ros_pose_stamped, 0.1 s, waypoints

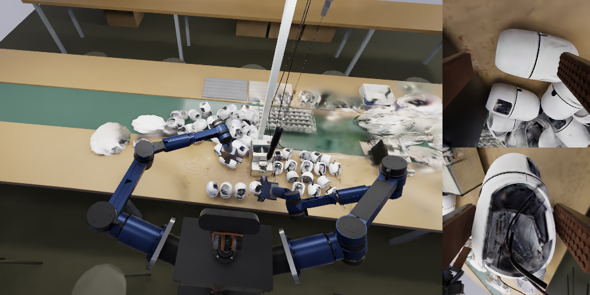R 348 -159 121, 44 31 -84, -89 6 -45, 68. L 514 -11 105, 22 -13 -97, 29 96 -7, 73. Camera -183 19 1285, 55 3 -83, 9 -100 3
right_pose: {position: {x: 0.3483, y: -0.1587, z: 0.1206}, orientation: {x: -0.684, y: 0.673, z: -0.050, w: 0.277}}
right_gripper: {position: 0.0678}
left_pose: {position: {x: 0.5144, y: -0.0112, z: 0.1046}, orientation: {x: 0.139, y: 0.981, z: -0.051, w: 0.122}}
left_gripper: {position: 0.0734}

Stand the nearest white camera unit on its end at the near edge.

right_pose: {position: {x: 0.3460, y: -0.1575, z: 0.1087}, orientation: {x: -0.620, y: 0.736, z: -0.007, w: 0.270}}
right_gripper: {position: 0.0581}
left_pose: {position: {x: 0.5156, y: -0.0111, z: 0.1016}, orientation: {x: 0.025, y: 0.989, z: -0.062, w: 0.131}}
left_gripper: {position: 0.0754}
